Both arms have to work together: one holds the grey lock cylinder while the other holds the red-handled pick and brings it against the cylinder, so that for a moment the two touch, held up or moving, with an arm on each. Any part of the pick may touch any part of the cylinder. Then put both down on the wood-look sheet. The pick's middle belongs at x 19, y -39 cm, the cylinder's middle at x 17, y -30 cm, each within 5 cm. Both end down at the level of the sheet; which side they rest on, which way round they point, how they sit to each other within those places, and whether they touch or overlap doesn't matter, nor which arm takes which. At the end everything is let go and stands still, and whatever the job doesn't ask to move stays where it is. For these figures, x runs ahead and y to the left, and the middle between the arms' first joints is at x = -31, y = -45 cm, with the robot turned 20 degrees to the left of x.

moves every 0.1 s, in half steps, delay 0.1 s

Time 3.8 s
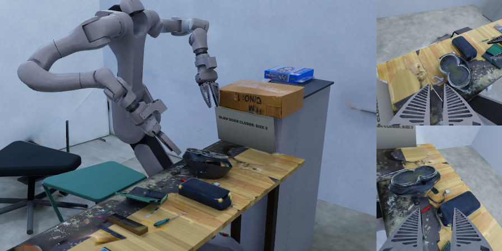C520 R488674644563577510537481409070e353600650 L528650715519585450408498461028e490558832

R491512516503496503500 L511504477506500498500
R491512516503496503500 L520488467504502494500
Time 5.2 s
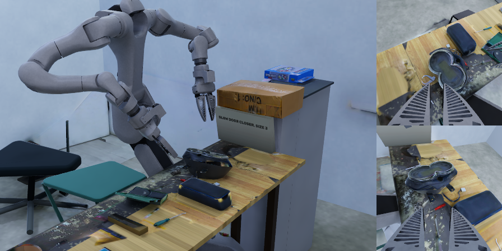C520 R483681654556580520547489412062e354600645 L521661699512593464407497463028e523569807

R498514511501496502500 L521492465502496495500
R496514512501496502500 L518492462501498496500
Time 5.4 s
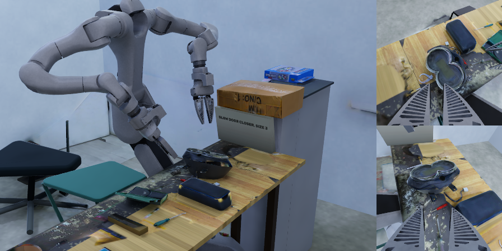C520 R483683655555581521548490413062e355600645 L521662697512593466408498462028e527565802

R498512511501496502500 L510498464502498499500
R502510510501496502494 L504502469504496501500e533452443
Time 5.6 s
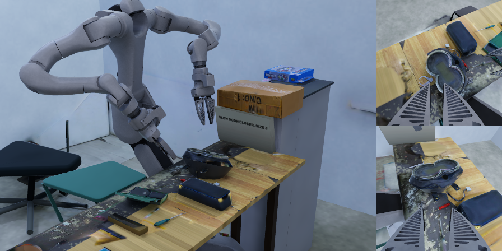C520 R482684657554581523550491414062e355600644 L522663694512594467408499462028e531561797

R502512510501496502494 L501502468504496499500e531448440
R500514511 L507494461501496497500
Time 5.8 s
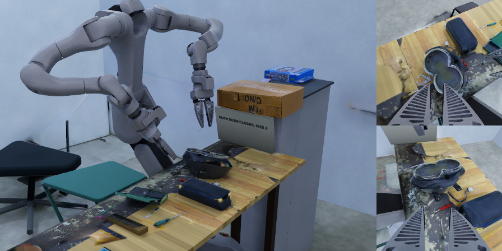C520 R483685658553581524551492414056e356601643 L521664692512595470408499460028e533558792

R498514511501496502500 L498500467502496499500
R498514507499496503500 L494506472504496501500e517466441
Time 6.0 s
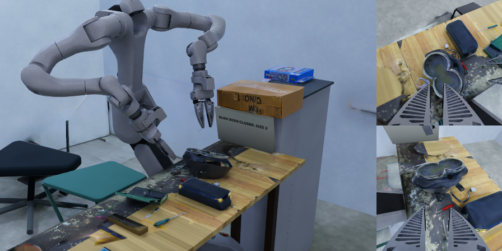C520 R482686659552582525552493415056e356601643 L520665689512595471409499459028e535555786

R501514508 L497504469504496501500e515462437
R501514508499498503500 L498502465503496501500
